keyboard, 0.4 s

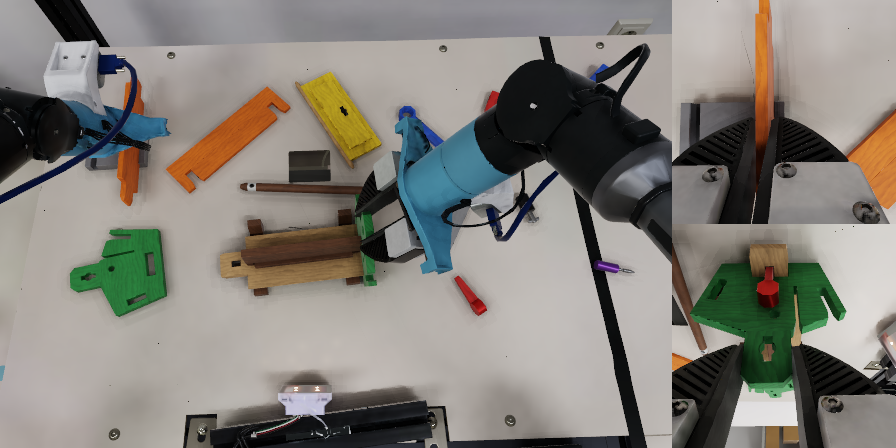R 40 509 182, -50 87 -6, 12 0 -99, 32. L -288 578 343, -3 87 48, 100 -1 7, 7. Camera 619, 0 94 34, 100 0 0

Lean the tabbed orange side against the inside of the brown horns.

R> x32 L> d8 r40 s4 k1 e3 x7
